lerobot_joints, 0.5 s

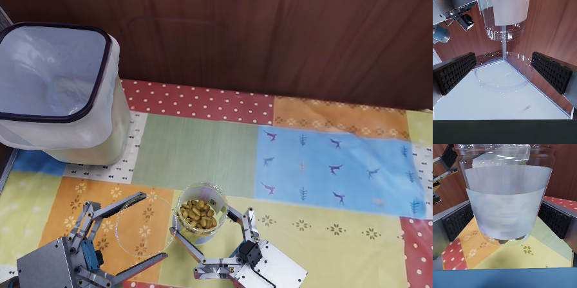R joints 128 -69 -155 -83 -2 9 57, 512 41 169, 67 72 -19, 69 -70 -19, 83. L joints -94 -73 118 -71 -143 61 -52, 476 89 266, 34 -90 28, 93 36 2, 86. Camera 389 9 721, 42 -4 -91, -5 -100 2
{"right_j1.pos": 127.8, "right_j2.pos": -69.3, "right_j3.pos": -154.7, "right_j4.pos": -83.2, "right_j5.pos": -2.1, "right_j6.pos": 9.0, "right_j7.pos": 56.6, "right_grip.pos": 89, "left_j1.pos": -94.5, "left_j2.pos": -72.8, "left_j3.pos": 117.5, "left_j4.pos": -71.1, "left_j5.pos": -143.2, "left_j6.pos": 61.2, "left_j7.pos": -51.9, "left_grip.pos": 92}

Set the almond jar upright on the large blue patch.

{"right_j1.pos": 128.5, "right_j2.pos": -69.1, "right_j3.pos": -155.0, "right_j4.pos": -83.5, "right_j5.pos": -1.5, "right_j6.pos": 9.5, "right_j7.pos": 56.8, "right_grip.pos": 84, "left_j1.pos": -95.2, "left_j2.pos": -73.8, "left_j3.pos": 118.3, "left_j4.pos": -71.3, "left_j5.pos": -143.2, "left_j6.pos": 59.6, "left_j7.pos": -52.4, "left_grip.pos": 85}
